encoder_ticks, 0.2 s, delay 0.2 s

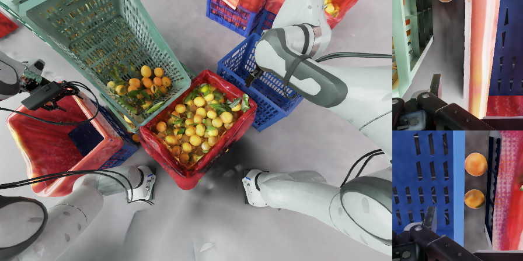R joints 16 -10 -2 -116 -1 106 -30, 494 -263 372, 0 0 -100, -70 71 0, 88. L joints 14 -27 17 -131 7 105 -18, 350 616 375, 1 0 -100, -71 70 0, 87. Camera 67 -2 915, 29 3 -96, 3 -100 -2
2228,1936,2026,726,2042,3259,1712,88,2205,1741,2236,558,2132,3240,1846,87

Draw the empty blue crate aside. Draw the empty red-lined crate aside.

2228,1942,2026,730,2040,3257,1710,84,2207,1745,2234,560,2130,3239,1846,84
